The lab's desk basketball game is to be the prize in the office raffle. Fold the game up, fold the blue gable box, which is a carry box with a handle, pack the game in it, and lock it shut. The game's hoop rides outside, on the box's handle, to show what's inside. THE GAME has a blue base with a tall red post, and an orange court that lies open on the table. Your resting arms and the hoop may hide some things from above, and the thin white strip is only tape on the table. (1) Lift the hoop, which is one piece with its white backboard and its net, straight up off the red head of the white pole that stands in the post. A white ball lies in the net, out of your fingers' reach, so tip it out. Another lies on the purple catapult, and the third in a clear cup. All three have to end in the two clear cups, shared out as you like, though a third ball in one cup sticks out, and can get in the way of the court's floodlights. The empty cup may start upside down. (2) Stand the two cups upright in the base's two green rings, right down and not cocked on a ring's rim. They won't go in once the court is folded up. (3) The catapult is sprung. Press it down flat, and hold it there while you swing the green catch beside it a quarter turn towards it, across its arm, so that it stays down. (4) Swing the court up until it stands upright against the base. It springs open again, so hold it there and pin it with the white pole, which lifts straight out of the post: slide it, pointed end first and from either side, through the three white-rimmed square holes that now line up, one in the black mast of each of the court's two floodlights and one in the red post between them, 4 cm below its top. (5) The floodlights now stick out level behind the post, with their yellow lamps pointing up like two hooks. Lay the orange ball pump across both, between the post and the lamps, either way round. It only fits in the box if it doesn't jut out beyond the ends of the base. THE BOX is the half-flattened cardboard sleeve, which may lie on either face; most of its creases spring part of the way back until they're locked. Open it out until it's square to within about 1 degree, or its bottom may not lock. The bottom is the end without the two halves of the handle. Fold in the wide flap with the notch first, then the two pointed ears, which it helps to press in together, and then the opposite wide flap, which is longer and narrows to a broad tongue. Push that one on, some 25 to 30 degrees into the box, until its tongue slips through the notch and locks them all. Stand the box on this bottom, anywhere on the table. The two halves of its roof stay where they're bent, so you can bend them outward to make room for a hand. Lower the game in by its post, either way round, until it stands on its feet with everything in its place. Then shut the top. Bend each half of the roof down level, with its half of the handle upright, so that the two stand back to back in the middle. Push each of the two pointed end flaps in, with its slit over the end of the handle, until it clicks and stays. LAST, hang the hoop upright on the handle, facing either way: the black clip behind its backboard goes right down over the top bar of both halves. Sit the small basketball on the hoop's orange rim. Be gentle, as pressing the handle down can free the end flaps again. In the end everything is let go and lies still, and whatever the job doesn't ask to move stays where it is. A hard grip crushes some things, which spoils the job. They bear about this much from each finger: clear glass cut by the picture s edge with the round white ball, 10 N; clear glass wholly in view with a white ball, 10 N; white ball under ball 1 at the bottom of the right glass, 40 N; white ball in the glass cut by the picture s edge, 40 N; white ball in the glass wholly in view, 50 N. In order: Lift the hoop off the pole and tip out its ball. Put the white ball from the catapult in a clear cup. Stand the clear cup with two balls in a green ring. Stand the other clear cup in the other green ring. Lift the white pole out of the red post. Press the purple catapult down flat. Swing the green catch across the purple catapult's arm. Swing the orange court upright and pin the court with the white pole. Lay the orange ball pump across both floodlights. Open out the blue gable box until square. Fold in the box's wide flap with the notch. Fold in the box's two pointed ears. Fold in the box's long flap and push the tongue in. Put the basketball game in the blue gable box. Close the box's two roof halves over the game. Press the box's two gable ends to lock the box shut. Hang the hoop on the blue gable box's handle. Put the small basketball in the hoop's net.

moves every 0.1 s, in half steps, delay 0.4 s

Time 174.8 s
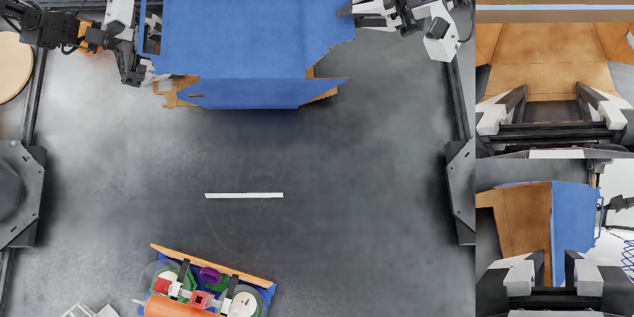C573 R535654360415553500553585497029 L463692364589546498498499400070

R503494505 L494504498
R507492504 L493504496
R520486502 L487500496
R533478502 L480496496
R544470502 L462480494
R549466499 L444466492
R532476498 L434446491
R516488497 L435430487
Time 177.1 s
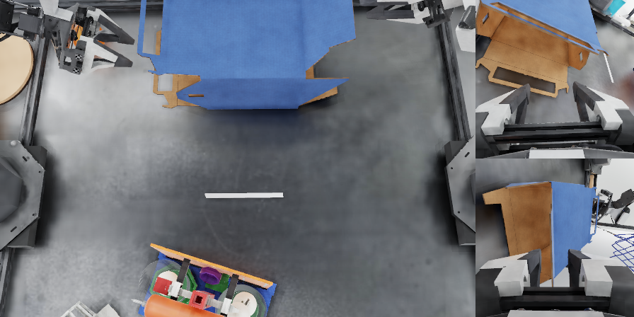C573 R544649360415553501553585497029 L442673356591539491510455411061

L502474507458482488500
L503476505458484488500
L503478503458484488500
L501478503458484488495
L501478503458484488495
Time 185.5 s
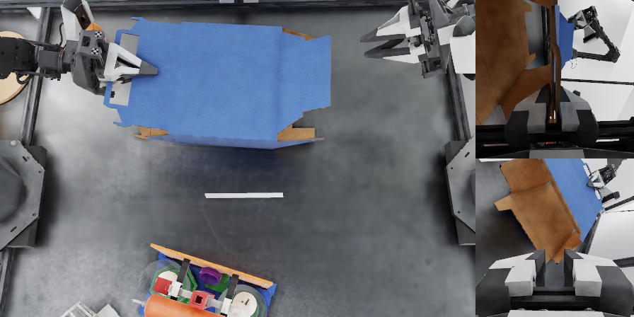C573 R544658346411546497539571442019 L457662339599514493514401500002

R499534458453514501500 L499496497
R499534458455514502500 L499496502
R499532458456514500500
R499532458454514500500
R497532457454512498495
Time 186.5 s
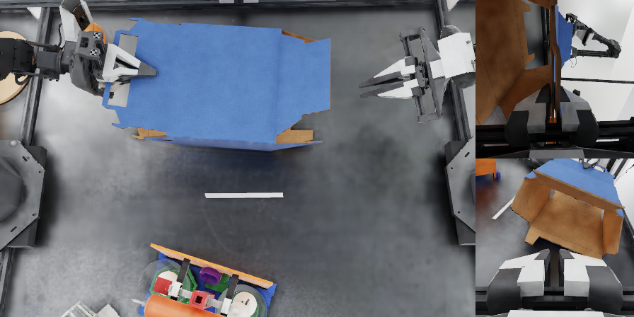C573 R545669333409541494518525405006 L457662338599514493514401499002

R481550449482502498500
R480548451488500498500
R485542457492500499500
R487536462494500500500
R492530468
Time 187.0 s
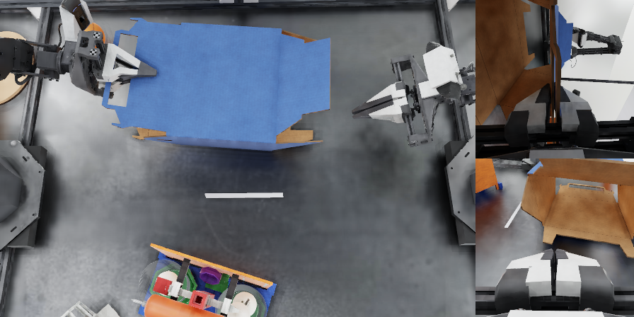C573 R542678324409540492510503401000 L457662339599514493514401499002

R495524469
R497520472
R498518474
R498518474
R499518472
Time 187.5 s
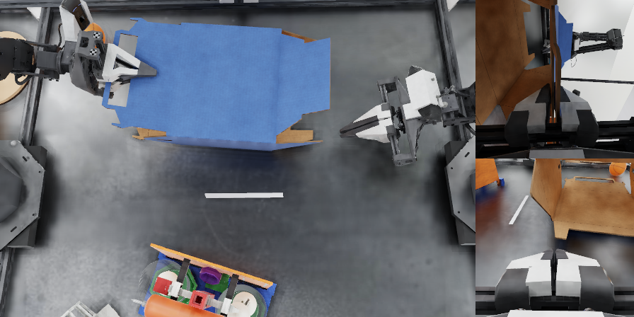C573 R538685319408539493508501400000 L457662339599514493514401499002

R499516472
R501510477
R504506482
R506504481
R506504483
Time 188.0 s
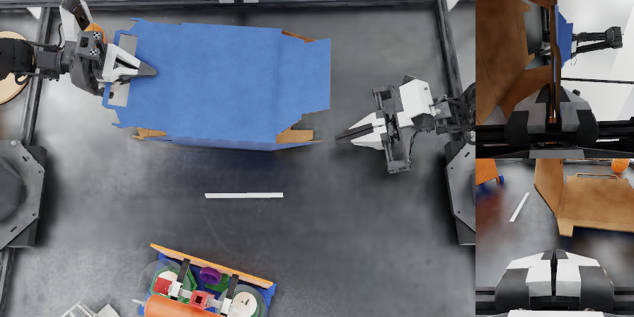C573 R537688317408539493508500400000 L457662339599514493514401499002

R506504483
R506504483
R503504484
R501502490
R502502494
hold
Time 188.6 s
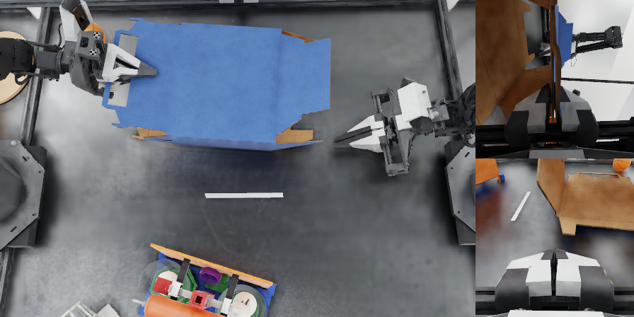C573 R537689316408540493508500400000 L457662339599514493514401499002

hold
hold
hold
hold
hold
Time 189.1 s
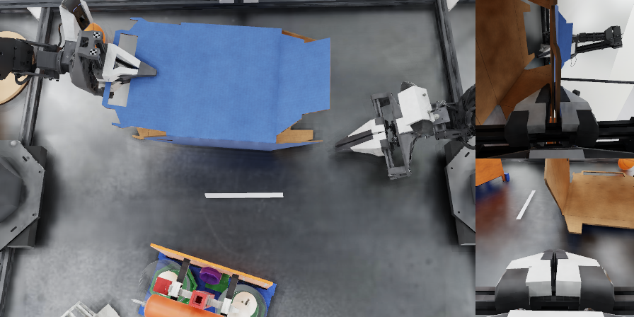C573 R537689314409540491510499400000 L457662339599514493514401499002

L501504498
L501506498
R498502508 L499506502
R496504513 L499508508
R493506521 L500506513
R491508529 L501504517
R489508532500500500500 L499502521
R490506530 L500504519
R492504525 L500506513
R495504515 L500506513
R494502511 L501506515
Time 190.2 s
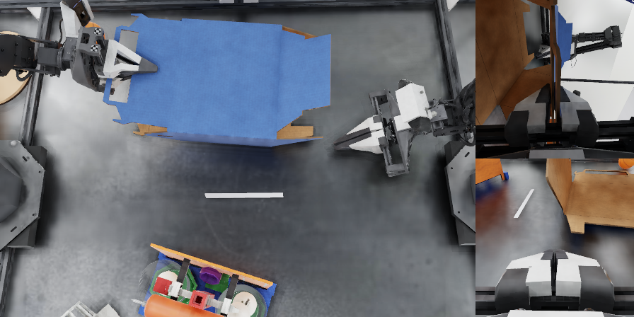C573 R536690317409540490511499401000 L457661341599513493513401498002

R495500509 L499504515
R495500509 L499506515
R496500507 L499504515
R498500508 L500506513
R498500506 L499506508
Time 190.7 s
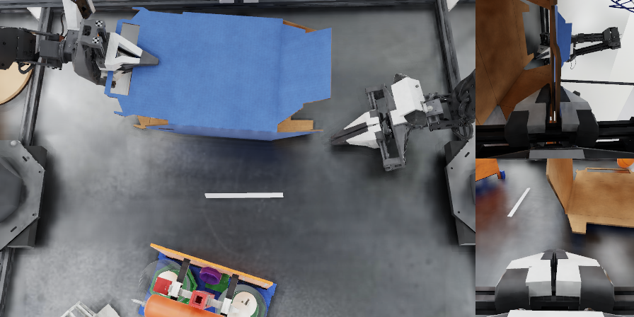C573 R536691318409540489511499401000 L457661344599513493513401498002

L499506504
L499506502
L499508502
L500506500
L499504502
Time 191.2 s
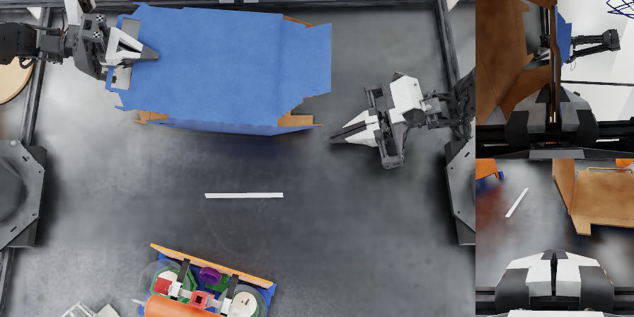C573 R535691319409540490511499401000 L457661346599514493513401498002

hold
hold
hold
hold
hold
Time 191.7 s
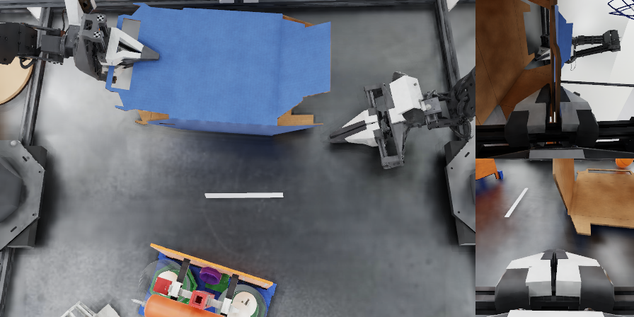C573 R535691319409540490511499401000 L457662346599514493514401499002

R498496527
R496494545
R496490562
R495490566504498501500
R488492551
R479494539
R468498521
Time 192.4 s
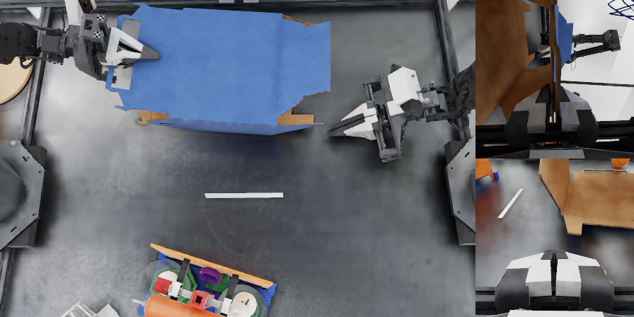C573 R535691324409540490510498401000 L457662346599514493514401499002

R459500510
R452502499
R452506499 L501498498
R458506499
R466506500
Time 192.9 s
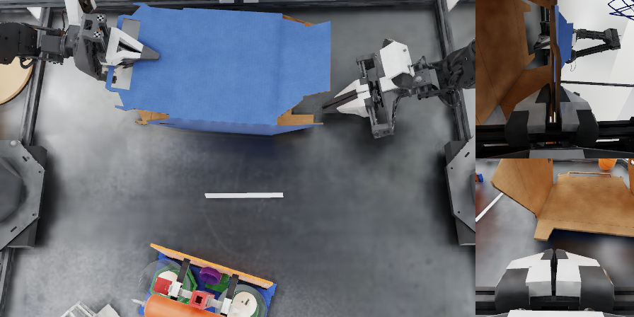C573 R530690335409540491510500400000 L457662346599514493514401499002

R479504493 L501496498
R487502483 L501496498
R490502478 L500494500
R494502473 L500496500
R497502470 L501496498
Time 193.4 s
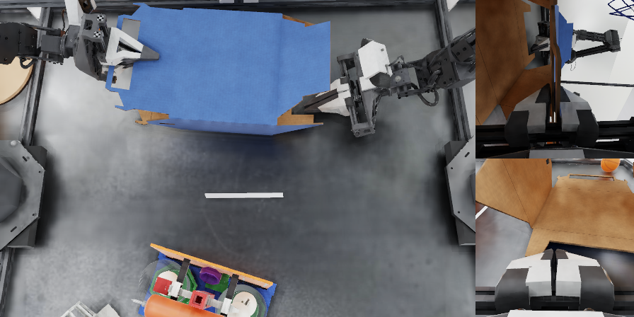C573 R523690335409540490510500401000 L457662346599514493514401499002

R498500468 L500494500
R497500463 L499494502
R495498463 L499496502
R496496467500494500500 L499498504
R496498467500494500500 L499498504
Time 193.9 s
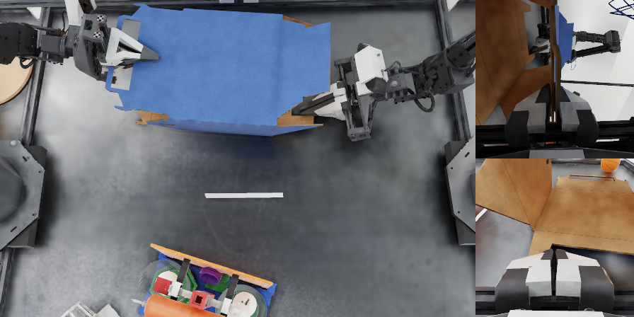C573 R522691333409540492508499400000 L457662346599514492514401500002

R496496467502494501500 L499498504
R495496469502494501500 L499498504
R497496470502494501500
R496494473502494501500
R497496476
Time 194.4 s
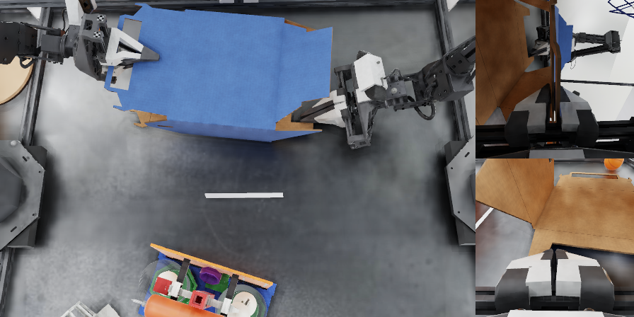C573 R522691329409540492508498400000 L457661346599514492514401499002

R498496480
R497496482
R499494483
R498496487
R500498494
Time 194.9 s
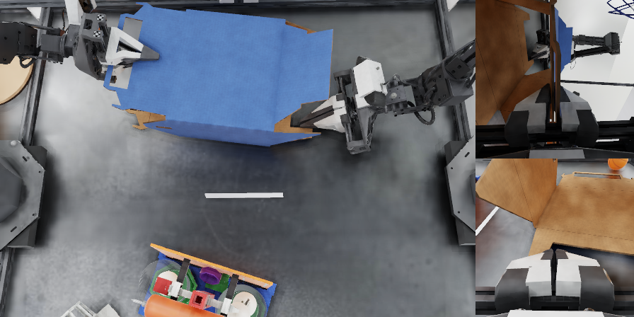C573 R521691327409540491509498400000 L458661346599514492514401499002

R499500496
hold
hold
hold
hold
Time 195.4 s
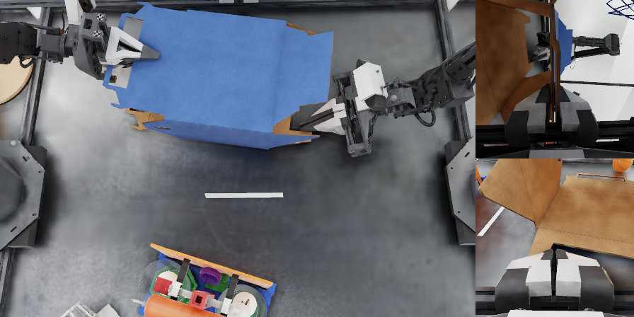C573 R521691325409540490511499401000 L457661346599514493514401499002

R500500494
R498500487
R497500482
R495500482
R498500487
R498500487
R498500487
R498500487
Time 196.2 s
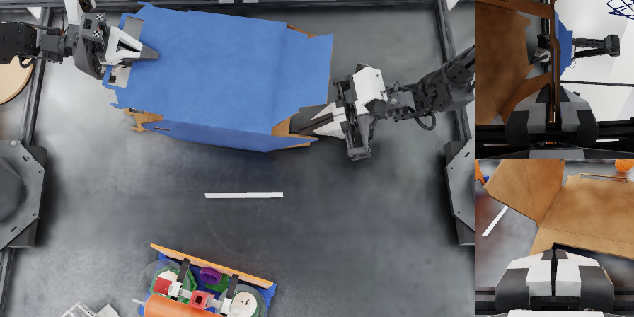C573 R521691323409540490511499401000 L457661346599514493514401499002

R499500491
R500500494
hold
hold
hold
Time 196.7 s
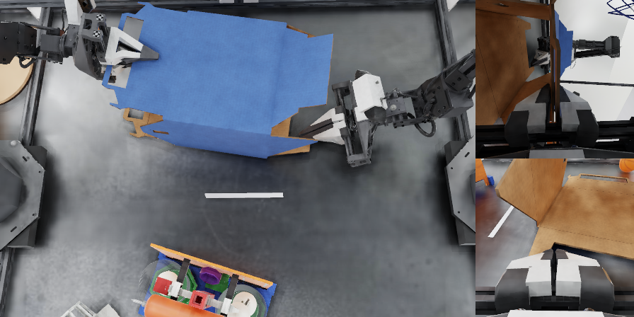C573 R520691320409540490511499401000 L457661346599514493514401499002

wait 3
R511498506
R523494512
R539494509502508501500
R547496505500514500500
R537498504499514502500
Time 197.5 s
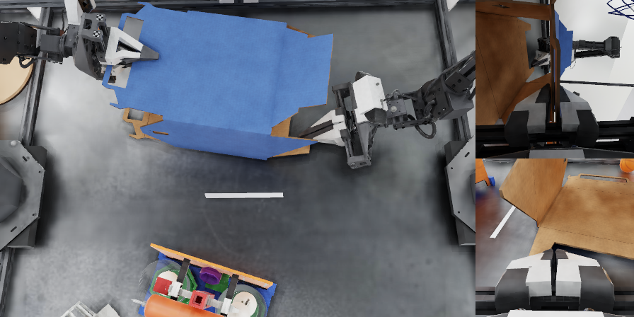C573 R521690319409540489512499401000 L457661346599514493514401499002

R530502499500512500500
R527506501500512500500
R524508497498512499500
R515512494496510499500
R507516492497506497500
